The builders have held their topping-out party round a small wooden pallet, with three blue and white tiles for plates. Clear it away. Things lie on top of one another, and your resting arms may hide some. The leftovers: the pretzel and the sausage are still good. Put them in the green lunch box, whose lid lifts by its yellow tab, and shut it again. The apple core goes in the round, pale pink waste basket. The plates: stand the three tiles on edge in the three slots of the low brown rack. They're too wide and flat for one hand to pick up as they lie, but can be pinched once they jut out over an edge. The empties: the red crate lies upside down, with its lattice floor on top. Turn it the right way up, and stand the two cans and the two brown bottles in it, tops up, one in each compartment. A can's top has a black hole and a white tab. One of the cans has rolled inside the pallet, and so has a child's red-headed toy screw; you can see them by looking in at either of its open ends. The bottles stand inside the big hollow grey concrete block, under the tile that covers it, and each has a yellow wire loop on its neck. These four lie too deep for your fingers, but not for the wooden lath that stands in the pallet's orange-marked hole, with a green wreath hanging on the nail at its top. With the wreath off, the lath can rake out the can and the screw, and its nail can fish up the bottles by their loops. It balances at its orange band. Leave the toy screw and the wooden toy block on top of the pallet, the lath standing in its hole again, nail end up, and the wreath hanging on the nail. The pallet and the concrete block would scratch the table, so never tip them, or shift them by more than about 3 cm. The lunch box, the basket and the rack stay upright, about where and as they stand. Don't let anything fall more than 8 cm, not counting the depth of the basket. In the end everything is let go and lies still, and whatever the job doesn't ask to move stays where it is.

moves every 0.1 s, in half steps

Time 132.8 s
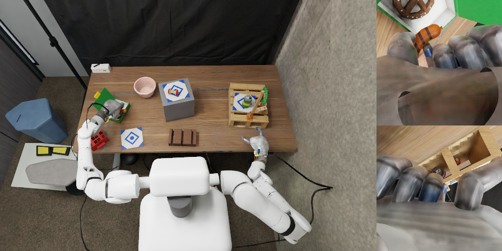C563 R588818397452553570414488450095e600748263 L380819443494593536517466592017e380762313

L490492565511486489490e516498545
L488490577512484488490e520496556
L493492553508490492490
L497504544507492494490
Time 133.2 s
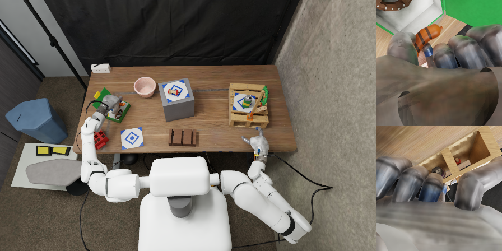C563 R588818397452553570414488450095e600748263 L377818454496591542507459591017e383762321

L494516545507490494490
L500534532504492495490
L506542518
L504550506
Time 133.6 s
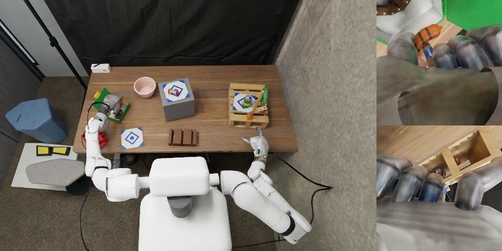C563 R588818397452553570414488450095e600748263 L376824459497590544502456590017e386762328

L503552503
L503530503
L505510504
L502498505501500498521
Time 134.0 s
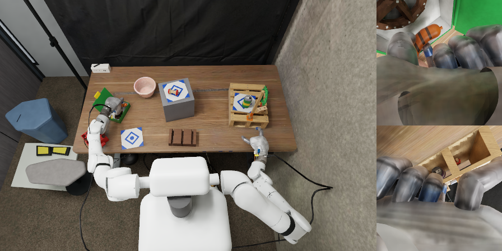C563 R588818397452553570414488450095e600748263 L376829459497590544502456590017e388761331

L503498503500500500521
L504500502500500500515
L504500502
hold
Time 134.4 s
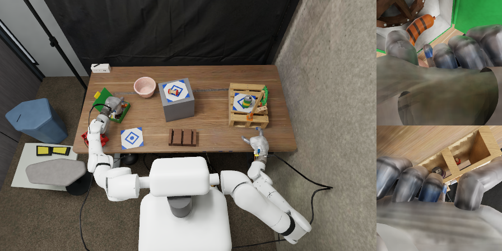C563 R588818397452553570414488450095e600748263 L377829459497590544502456590033e388761331

hold
hold
L502480496
L501460492
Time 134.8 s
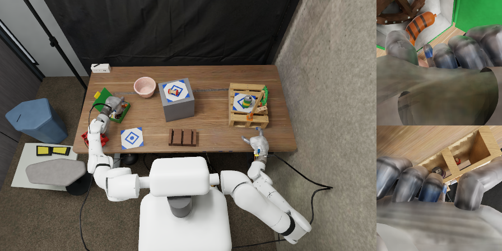C563 R588818397452553570414488450095e600748263 L377827459497590543501457590033e388761330

L496450488
L493452484
L496472488
L497490492
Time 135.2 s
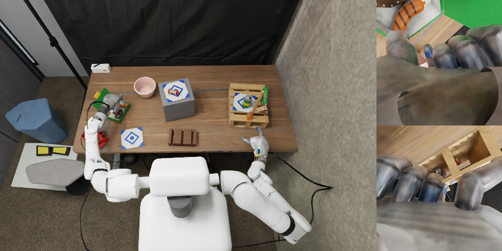C563 R588818397452553570414488450095e600748263 L377820457497590544502456590033e385763324

L498500495
hold
L496498500
L496498498
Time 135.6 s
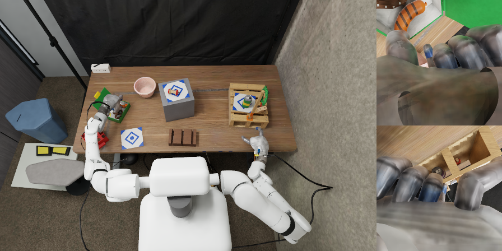C563 R588818397452553570414488450095e600748263 L377820457497590544502456590033e385763323

hold
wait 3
L505500504
L510500508
L513500510
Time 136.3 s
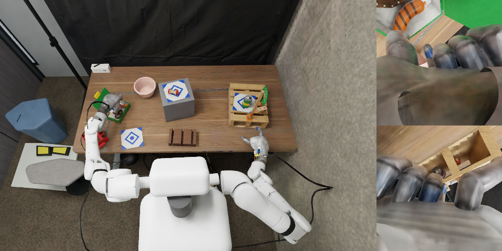C563 R588818397452553570414488450095e600748263 L377819457497590544502456590033e385763323

L517502511
L517502511
L517500511
L513500510
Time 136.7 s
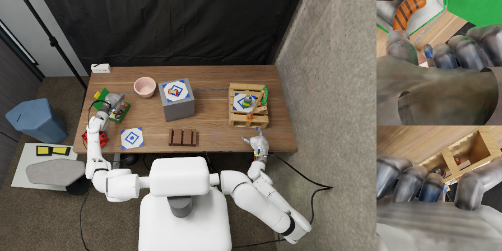C563 R588818397452553570414488450095e600748263 L380820459497590544501456590033e386763324

L513500510
L515500511
L517502511
L517502511
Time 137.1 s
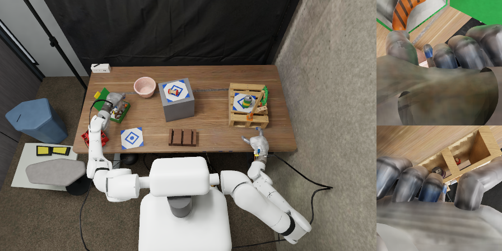C563 R588818397452553570414488450095e600748263 L382820461497590544502456590033e387764326

L517500511
L515502511
L513502510
L513502510
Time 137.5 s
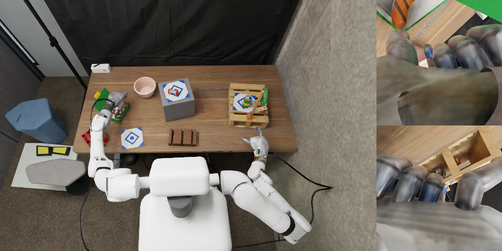C563 R588818397452553570414488450095e600748263 L384820463497590544502456590033e388764327

L513504510
L515504511
L515504511
L511504509
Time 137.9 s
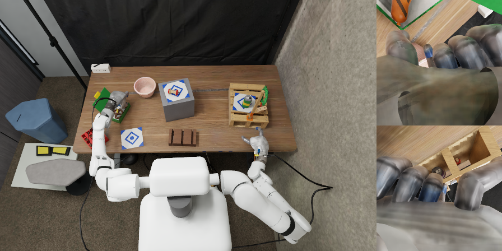C563 R588818397452553570414488450095e600748263 L386820464497590544502456590033e390764328

L501508507
L496512505
L494510504
L496510505
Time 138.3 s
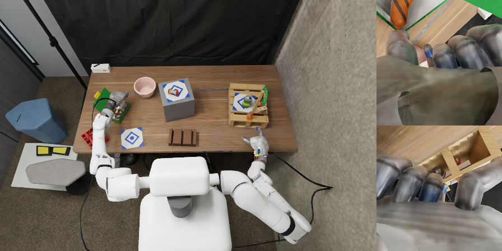C563 R588818397452553570414488450095e600748263 L385822465497590544501456590033e390763330

L496510505
L497510503
L497510503
L494512504
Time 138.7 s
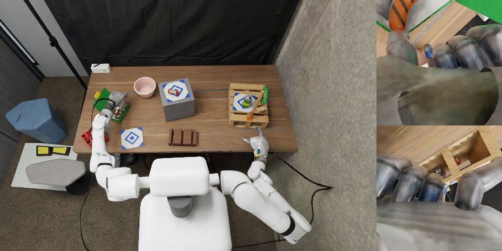C563 R588818397452553570414488450095e600748263 L383823465497590544501456590033e390762332

L496512505
L497512503
L496510505
L496510505
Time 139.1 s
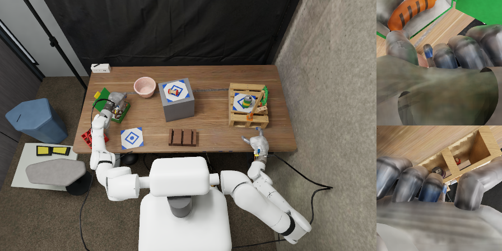C563 R588818397452553570414488450095e600748263 L382825466497590544501456590033e391760335

L496510505
L496510505
L494508504
L498504504
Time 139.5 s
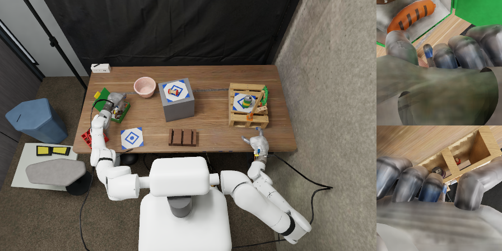C563 R588818397452553570414488450095e600748263 L380827466497590544501456590033e391758338

L503500503
L506502502
L506502500
L504502500
L504502500
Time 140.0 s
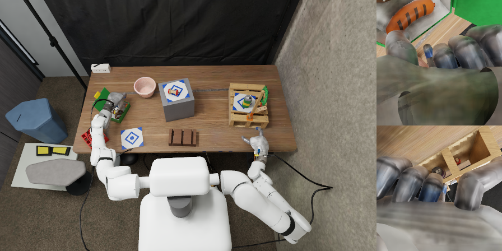C563 R588818397452553570414488450095e600748263 L380827466497590544502456590033e391758338

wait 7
L500470500
L498440499
L484426498502492494500
L471434492503482493500
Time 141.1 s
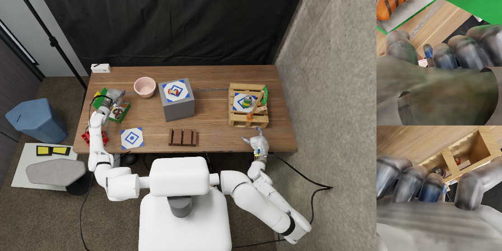C563 R588818397452553570414488450095e600748263 L380817467498590543497456590033e389761332

L464446487503474488505
L461450484504470484505
L461452484505468483500
L461452484503466482500
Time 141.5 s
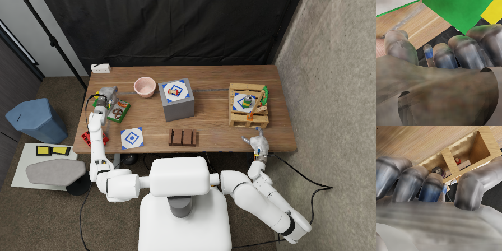C563 R588818397452553570414488450095e600748263 L373807465497589545477456587037e389767323

L463456485503466482500
L465456485505466483500
L465464485505466483500
L464466487506466481500e520516489
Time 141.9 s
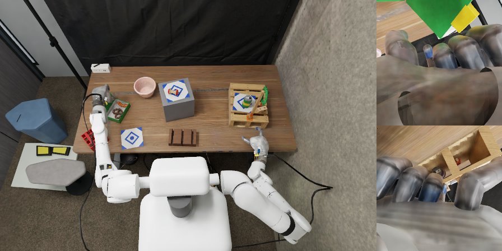C563 R588818397452553570414488450095e600748263 L364798462497589546448459575037e395773318

L464474487503468482505e520514498
L464478487502468484505
L467484491505468483500
L464484492506466481500
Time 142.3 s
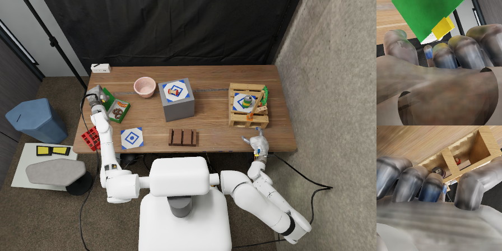C563 R588818397452553570414488450095e600748263 L356796459496588547428465560041e400775319

L480490496503480488500
L483490499504484491500
L476492496503480488500
L476492495503478488500
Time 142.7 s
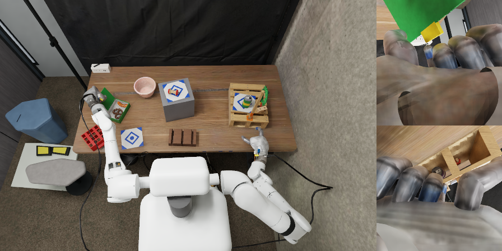C563 R588818397452553570414488450095e600748263 L351795458496588547418470548041e404776322

L486492498503488493500
L489494500502492494505
L486496498500488494505
L484496498501486492500
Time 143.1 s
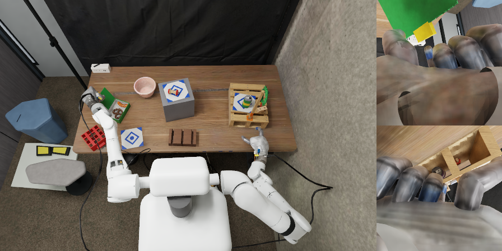C563 R588818397452553570414488450095e600748263 L349794457496588548413473541045e407776324

L487496499503488493500
L486498498503488493500
L486498498500490494500
L491496501
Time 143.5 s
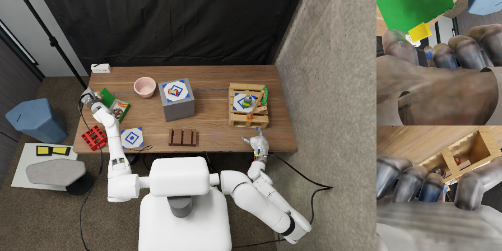C563 R588818397452553570414488450095e600748263 L347794457496587548409477535045e408775327

L496496500
hold
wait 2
L497528503500500500496
L497554507
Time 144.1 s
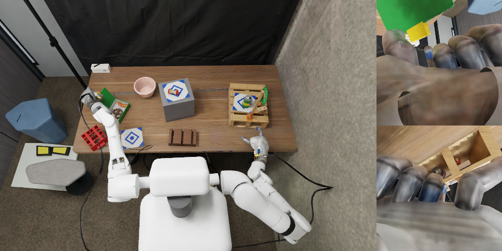C563 R588818397452553570414488450095e600748263 L346796457495587549409476534044e409775327

L508564508
L514554504500500500500
L537518494502500505500
L560494481502500510500
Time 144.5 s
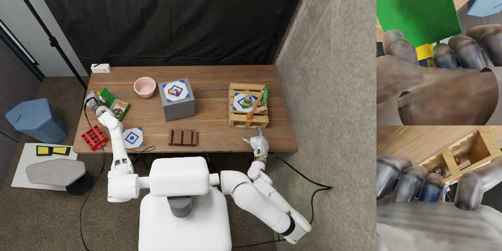C563 R588818397452553570414488450095e600748263 L350802457492587549410473533044e412777326

L553490487502502505500
L556498484502504505500
L562496476503502508500
L553502483502502505500
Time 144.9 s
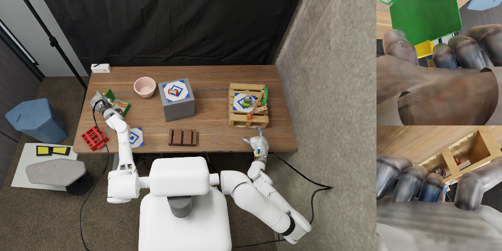C563 R588818397452553570414488450095e600748263 L360801453488585551411468533044e418781320

L556510484502502505500
L561510478504500510500
L554514484502502505500
L549536486501502507500e517510475
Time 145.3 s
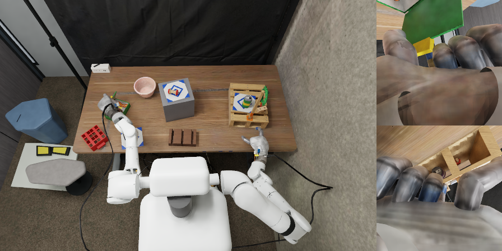C563 R588818397452553570414488450095e600748263 L369802450483583554413462532044e423783315

L546542482505500515500
L553568483503502514500
L548582483501502509500
L529558488
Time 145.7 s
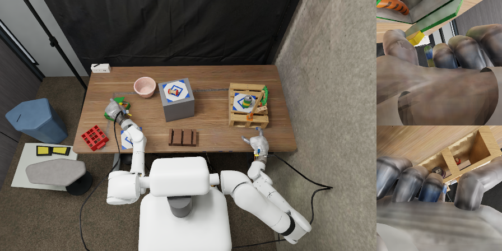C563 R588818397452553570414488450095e600748263 L377812447476579556417454531044e428784311

L523558492500500504500
L519562495504500510500
L517554496
L508546497
